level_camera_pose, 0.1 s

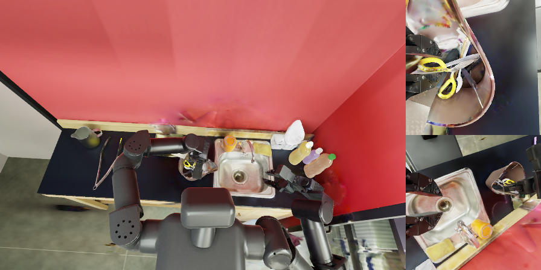R 336 1035 285, -42 82 39, 51 -15 85, 30. L -19 1211 423, -13 98 12, -98 -15 16, 28. Camera 1313, 1 89 45, 100 -2 0
R584759321458582539551485585030 L495803356487598512402485516028

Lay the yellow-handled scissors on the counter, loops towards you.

L495792350487598513402486514000
